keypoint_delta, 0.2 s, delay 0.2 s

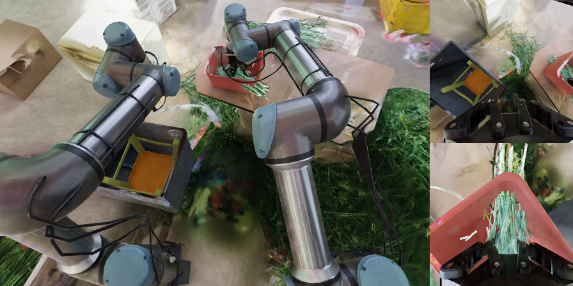R 2 902 780, 0 100 -1, -78 -1 -63, 47. L -291 770 593, 6 100 7, 88 -9 47, 40. Camera 935, -10 89 45, 99 11 0

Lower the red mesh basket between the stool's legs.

R507406493497501498504501504 L593487537494497521508500487
